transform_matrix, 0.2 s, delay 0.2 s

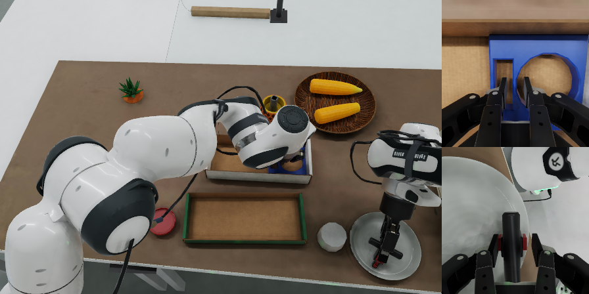R 241 -330 44, -72 13 -69, -62 32 71, 46. L 517 -62 23, 23 1 -97, 1 -100 -1, 25. Camera -4 16 949, 52 10 -85, 10 -99 -6
right matrix: -0.317 -0.623 -0.715 0.241 -0.937 0.322 0.135 -0.330 0.146 0.713 -0.686 0.044; gripper: 0.046
left matrix: 0.973 0.009 0.233 0.517 0.007 -1.000 0.008 -0.062 0.233 -0.006 -0.973 0.023; gripper: 0.025

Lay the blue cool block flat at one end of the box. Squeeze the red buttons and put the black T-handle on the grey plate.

right matrix: -0.309 -0.626 -0.716 0.258 -0.940 0.317 0.129 -0.339 0.147 0.713 -0.686 0.046
left matrix: 0.971 0.015 0.237 0.520 0.015 -1.000 0.003 -0.063 0.237 0.000 -0.971 0.080; gripper: 0.024
